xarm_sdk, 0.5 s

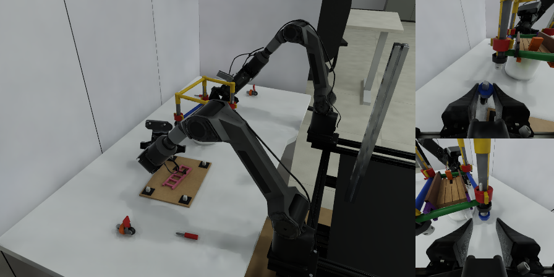R 405 -182 71, 42 79 -44, 88 -48 -1, 47. L 457 80 47, 30 -89 -35, -95 -31 -4, 27. Camera -31 842 643, 34 -77 -55, -91 -41 0
right.set_servo_cartesian([405.1, -182.1, 71.4, -178.3, -63.8, 60.1])
right.set_gripper_position(398)
left.set_servo_cartesian([456.9, 80.1, 47.3, -174.2, -69.6, -77.5])
left.set_gripper_position(234)

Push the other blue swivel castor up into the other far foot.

right.set_servo_cartesian([405.3, -182.0, 71.5, -178.4, -63.8, 60.1])
right.set_gripper_position(406)
left.set_servo_cartesian([446.3, 51.0, 37.1, -178.2, -70.8, -75.7])
left.set_gripper_position(145)
